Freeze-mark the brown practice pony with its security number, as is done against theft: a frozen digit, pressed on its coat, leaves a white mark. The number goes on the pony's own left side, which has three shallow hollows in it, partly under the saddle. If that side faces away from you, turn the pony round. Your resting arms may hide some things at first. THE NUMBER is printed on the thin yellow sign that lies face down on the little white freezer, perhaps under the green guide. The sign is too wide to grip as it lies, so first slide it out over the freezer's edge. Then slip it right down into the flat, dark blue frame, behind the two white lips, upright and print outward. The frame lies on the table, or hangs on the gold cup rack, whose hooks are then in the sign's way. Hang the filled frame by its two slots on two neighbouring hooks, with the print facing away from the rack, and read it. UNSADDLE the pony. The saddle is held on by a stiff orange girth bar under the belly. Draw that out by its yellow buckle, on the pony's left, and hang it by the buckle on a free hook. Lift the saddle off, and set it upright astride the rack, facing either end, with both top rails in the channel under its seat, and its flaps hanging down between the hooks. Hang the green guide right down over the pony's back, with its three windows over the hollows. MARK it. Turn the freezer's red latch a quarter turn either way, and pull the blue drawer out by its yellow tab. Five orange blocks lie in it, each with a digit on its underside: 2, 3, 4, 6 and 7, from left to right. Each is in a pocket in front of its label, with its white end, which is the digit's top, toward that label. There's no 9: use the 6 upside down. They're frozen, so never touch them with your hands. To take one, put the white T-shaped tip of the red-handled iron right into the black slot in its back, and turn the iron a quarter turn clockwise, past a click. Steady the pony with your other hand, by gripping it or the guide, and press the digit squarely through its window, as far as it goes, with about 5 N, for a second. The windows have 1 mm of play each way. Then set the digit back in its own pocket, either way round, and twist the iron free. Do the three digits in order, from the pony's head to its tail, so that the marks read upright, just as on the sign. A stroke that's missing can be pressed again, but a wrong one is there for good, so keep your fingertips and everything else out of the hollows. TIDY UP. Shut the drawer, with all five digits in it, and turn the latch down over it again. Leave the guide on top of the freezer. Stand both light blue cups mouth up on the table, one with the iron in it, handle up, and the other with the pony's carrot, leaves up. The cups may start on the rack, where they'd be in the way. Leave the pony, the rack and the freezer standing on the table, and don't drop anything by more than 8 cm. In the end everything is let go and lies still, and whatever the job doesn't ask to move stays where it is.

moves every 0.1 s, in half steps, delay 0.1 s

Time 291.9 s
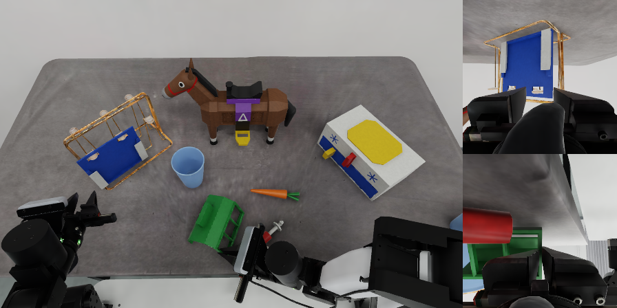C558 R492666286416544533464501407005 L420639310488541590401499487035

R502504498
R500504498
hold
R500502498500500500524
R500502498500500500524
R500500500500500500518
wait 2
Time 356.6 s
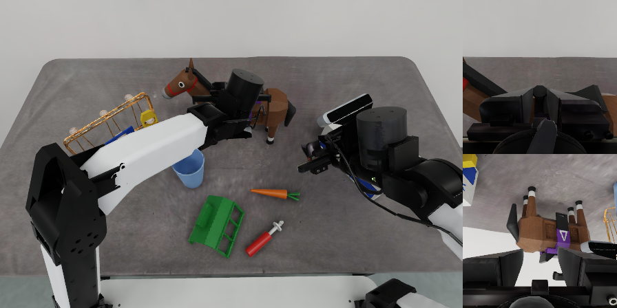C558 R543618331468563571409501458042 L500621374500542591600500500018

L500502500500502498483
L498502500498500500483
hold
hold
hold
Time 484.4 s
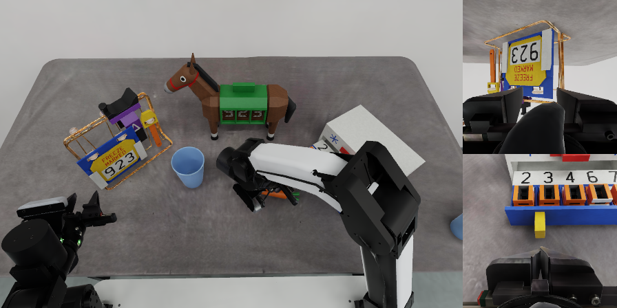C558 R542666334560571538553500415000 L420639310488541590401500487043

R542508528
R541500530
R541498530
R549496534
R549496534
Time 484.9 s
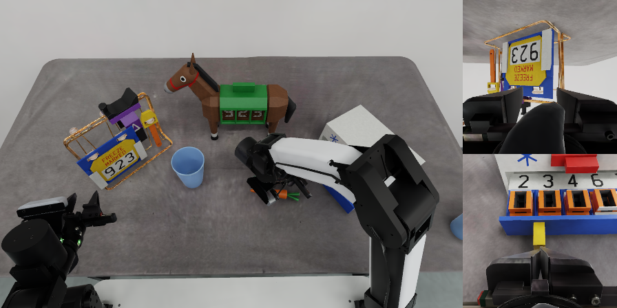C558 R550667340559572537553501415000 L420639310488541590401500487043

R551494534
R551494534
R551494532
R551494532
R549494532
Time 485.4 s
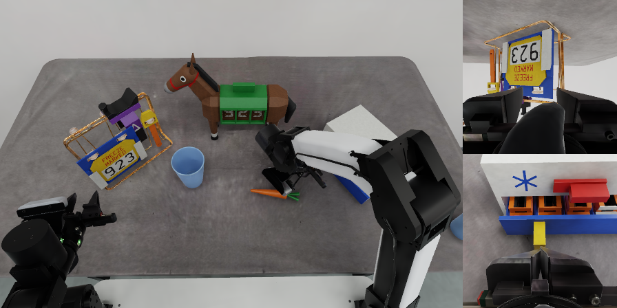C558 R561668346559572537553501415000 L420639310488541590401500487043

R549492532
R531494520
R514494511
R507494505
R505494505
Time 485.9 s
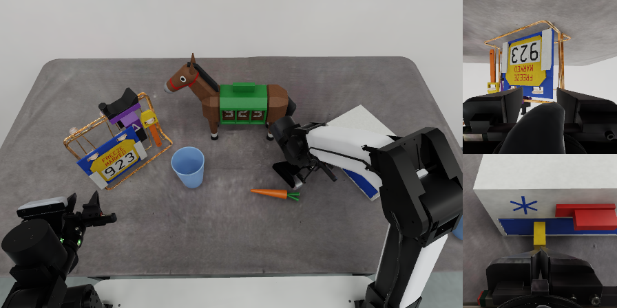C558 R567668350559572537553500415000 L420639310488541590401500487043

R488474490501502496500
R468456476501504496500
R492432466500528500500
R528422460499550504500
R552428459500556502500
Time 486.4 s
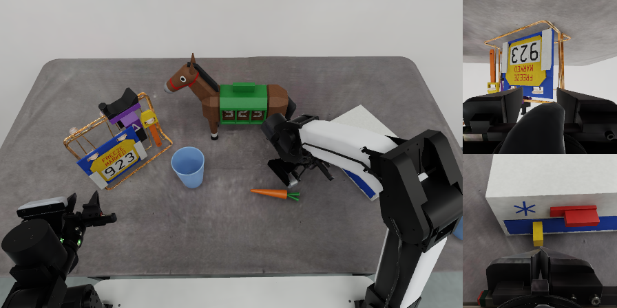C558 R566656346564570530541501409000 L420639310488541590401500487043

R547442458498548500500
R524470472498528500500
R507490485498512502500
R497500493
R496500497
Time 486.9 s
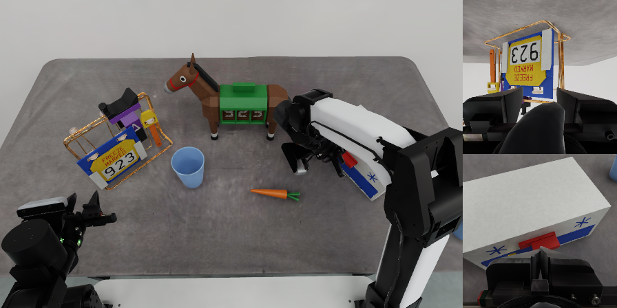C558 R573649342570570516522500402000 L420639310488541590401500487043

hold
R496500497
hold
hold
hold
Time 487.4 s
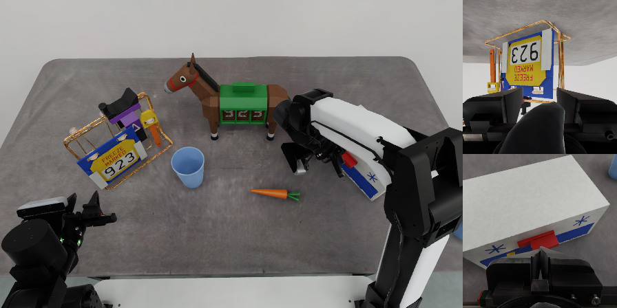C558 R572649341569570515521500402000 L420639310488541590401500487043

hold
R509506506
R520514514
R527520517
R530524516
R518524512
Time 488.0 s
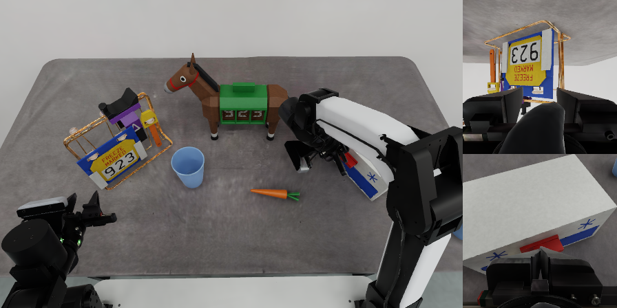C558 R576652344569571515520501402000 L420639310488541590401500487043

R509524508
R501524504
R502524502
R502524502
R502528500
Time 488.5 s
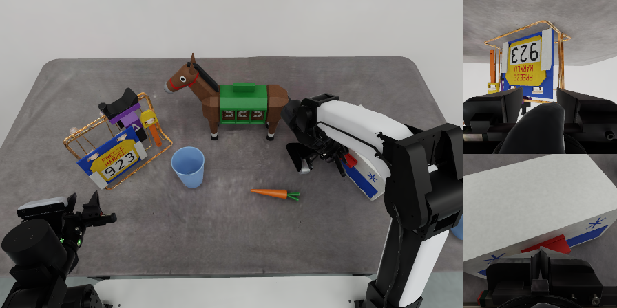C558 R577656345569571515521501402000 L420639310488541590401500487043

R505528495
R506526491
R509520485
R512516482
R508510487
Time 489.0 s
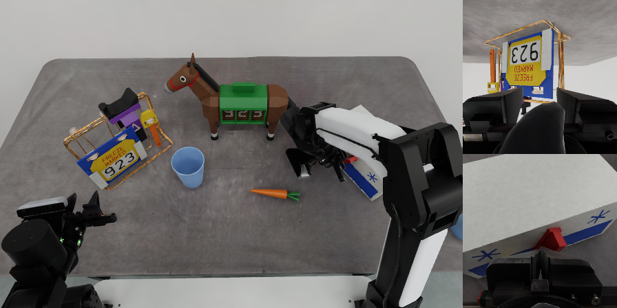C558 R577660343569570516521502402000 L420639310488541590401500487043

R506508491
R480492486
R457478480
R464482483
R485474471
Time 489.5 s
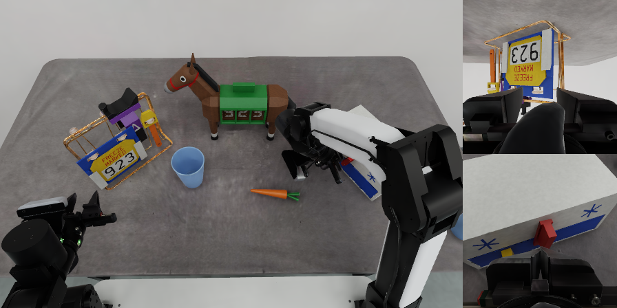C558 R572657341569571516523501403000 L420639310488541590401500487043

R500462455
R504454444
R508460445
R509478465
R505494485
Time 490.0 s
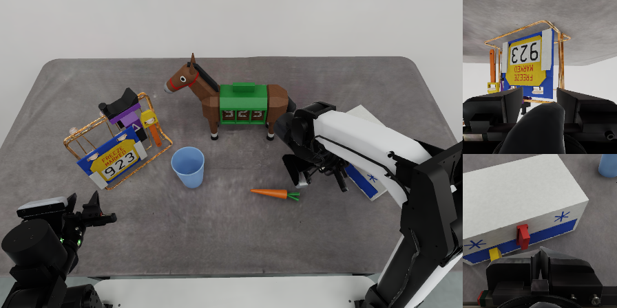C558 R572648332569571516522501402000 L420639310488541590401500487043

R503504494
R503504496
R501504496
R503504496
R500502498
R500502498
hold
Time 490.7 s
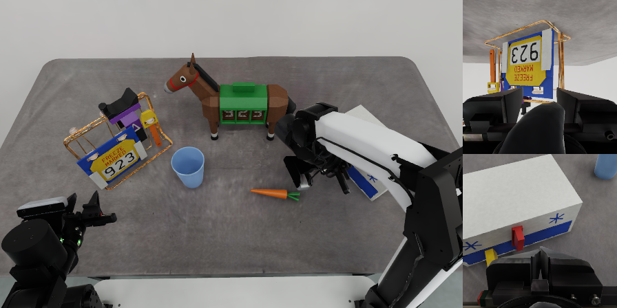C558 R573649331569571515521500402000 L420639310488541590401500487043

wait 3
R493516527
R488532555
R489540569
R493536568
R513530551
R529524538
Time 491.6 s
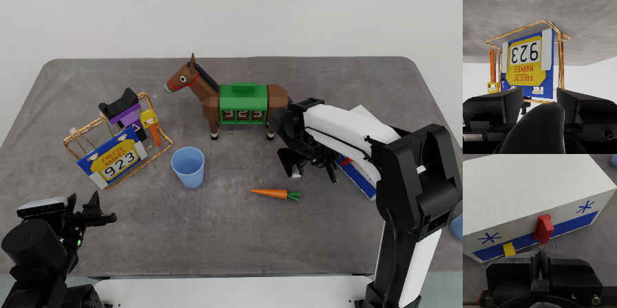C558 R571658343569571514520500402000 L420639310488541590401500487043

R531516520
R529516507
R520510493
R516504489
R513502486
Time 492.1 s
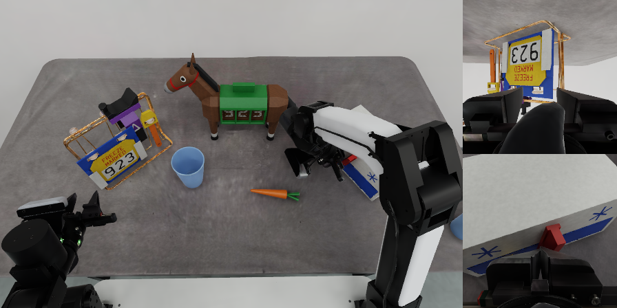C558 R577661344569571514520500402000 L420639310488541590401500487043

R513502486
R510500488
R510500488494500497500
R485490483492500499500
R461478480492500500500
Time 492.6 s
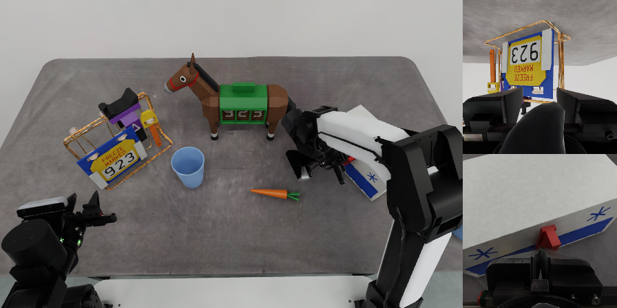C558 R577661343568571517522503402000 L420639310488541590401500487043

R437482468494508523514
R427494464499514547510
R421504457500520565519
R415512454499522571511
R408520450496522577520
